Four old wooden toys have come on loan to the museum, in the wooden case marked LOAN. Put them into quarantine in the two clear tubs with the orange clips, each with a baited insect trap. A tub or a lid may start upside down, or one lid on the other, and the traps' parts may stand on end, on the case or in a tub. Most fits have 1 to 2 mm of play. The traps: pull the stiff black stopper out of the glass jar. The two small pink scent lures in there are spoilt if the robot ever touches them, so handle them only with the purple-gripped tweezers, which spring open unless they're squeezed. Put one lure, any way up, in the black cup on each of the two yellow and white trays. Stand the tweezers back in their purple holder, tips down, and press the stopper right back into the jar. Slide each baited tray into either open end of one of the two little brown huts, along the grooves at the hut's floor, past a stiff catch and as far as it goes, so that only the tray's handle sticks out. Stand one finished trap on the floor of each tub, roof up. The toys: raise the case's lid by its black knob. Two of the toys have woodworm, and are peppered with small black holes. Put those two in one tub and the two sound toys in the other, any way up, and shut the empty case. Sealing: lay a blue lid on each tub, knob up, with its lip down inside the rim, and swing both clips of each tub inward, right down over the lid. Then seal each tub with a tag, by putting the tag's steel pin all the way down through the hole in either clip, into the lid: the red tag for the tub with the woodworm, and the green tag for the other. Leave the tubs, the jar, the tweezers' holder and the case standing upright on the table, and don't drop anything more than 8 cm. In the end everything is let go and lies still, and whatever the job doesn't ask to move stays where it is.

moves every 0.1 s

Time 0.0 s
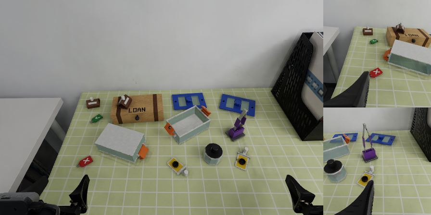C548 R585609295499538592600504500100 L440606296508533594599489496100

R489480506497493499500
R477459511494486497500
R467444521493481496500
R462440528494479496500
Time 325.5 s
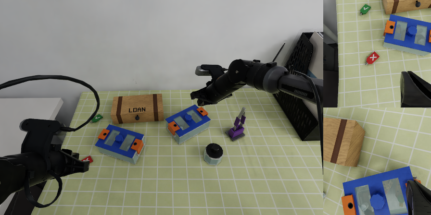C548 R531620367467587536593524527000 L444601308509582557599498487000

R499509500
R499507499
R499504499
hold
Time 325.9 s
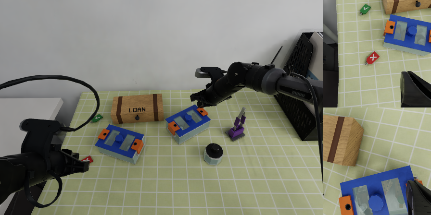C548 R531622367467587536593524527000 L444601308509582557599498487000

hold
hold
R497507499
R494513497500499500500
R494514497
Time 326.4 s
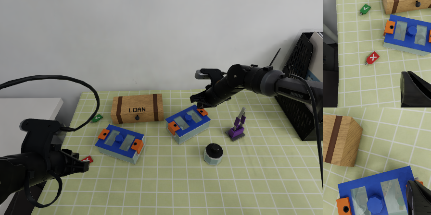C548 R531624367467587536593524527000 L444601308509582557599498487000

R495510498
R495506497
R495505496499498500500
R495507494
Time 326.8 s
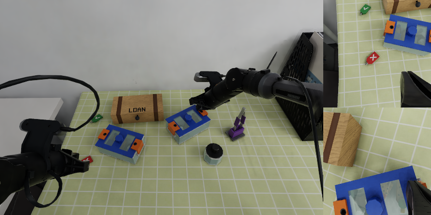C548 R531626367467587536593525527000 L444601308509582557599498487000

R496509492497498499500
R497511491496499499500
R498513491495499499500
R498512491496499499500
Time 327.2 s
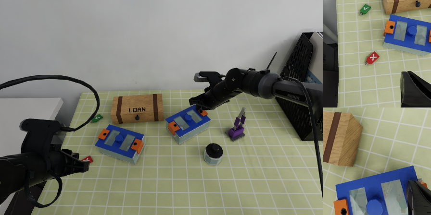C548 R530626367466587536593525527000 L444601308509582557599498487000

R498512492496499499500
R501491496498499499500
R503469500500500499500
R502472500
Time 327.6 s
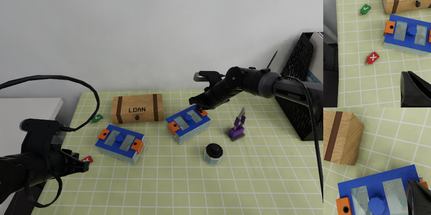C548 R530624366466587535593525527000 L444601308509582557599498487000

R501476501
R501485501
R501491500
R501492500
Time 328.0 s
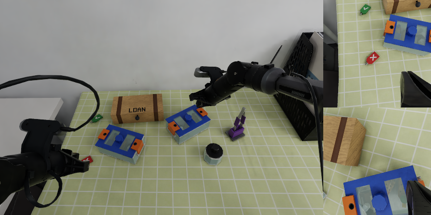C548 R530621367466587535593525527000 L444601308509582557599498487000

R501492500
R500493500
R500495500
R500497500
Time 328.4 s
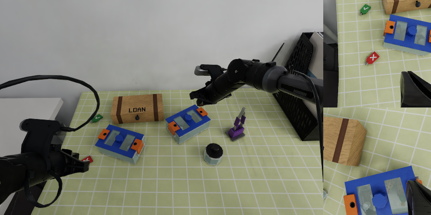C548 R530619367466587535593525527000 L444601308509582557599498487000

hold
hold
hold
R505488493 L499504503497504502514
R511476486501501499500 L497509505494507504510
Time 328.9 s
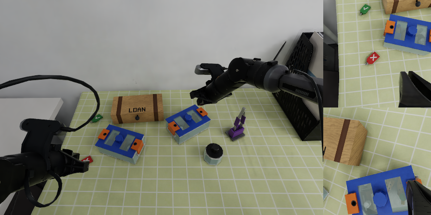C548 R531617366466587536593525528000 L444602308510583556599499485007

R516468480502502498500 L497512507492509505506
R516477484501502498500 L498509506493508504500
R519484480500502497500 L497510506492508504500
R523487475500503497500 L497512506490509505500
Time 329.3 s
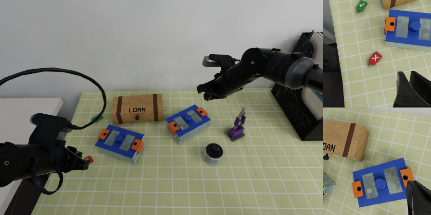C548 R535606360468586540594522527000 L443605311510587549597503476010

R527486470500504496500 L496514506488510506500
R521489478500503497500 L497511503491508504500
R523497476500503497500 L497511502491507504510
R526504472500503496500 L497512503490508505510
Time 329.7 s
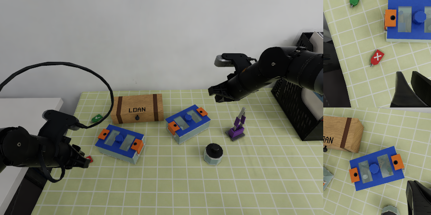C548 R542601352472587541595519524000 L442609313509592539594505467016

R530507467501504496500 L496513505489509506505
R524504477503503497500 L496511503491508505500
R524503478504504498500 L496511502490509505500
R526503476504504497500 L495512503489509506500
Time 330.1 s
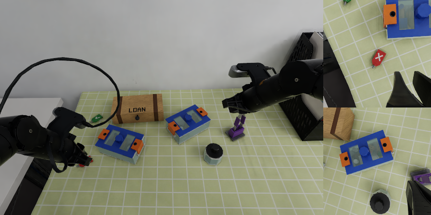C548 R550602342477587544596515522000 L442613316508595530591506458019

R529504471504504497500 L494514504488510507500
R523504478503503497500 L495511502490508505500
R523504477503503497500 L495511501490509505510
R525504475503504497500 L495512502489509506510
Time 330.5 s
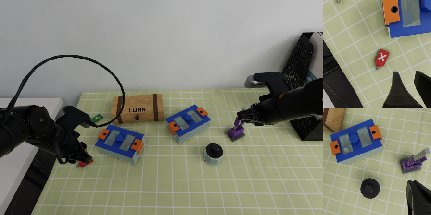C548 R558601333481586547598511519000 L440616318505598521586506450026

R529505470503504497500 L494514503488510507506
R523505478503504497500 L496511501490508506500
R523505477503503497500 L496511501490509506500
R525504475503504497500 L496511502490510506500
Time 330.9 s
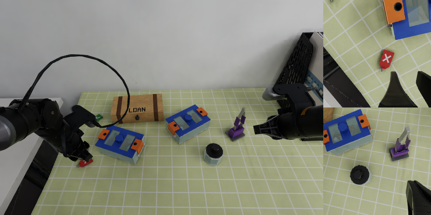C548 R566601324486585550599507515000 L439620320501599513581507442029

R529504470503504497500 L495513503488511507500
R523505476502503497500 L496510501490509505500
R522506476502502496500 L496510500490509505511
R521507475501502496500 L496509500490508505511
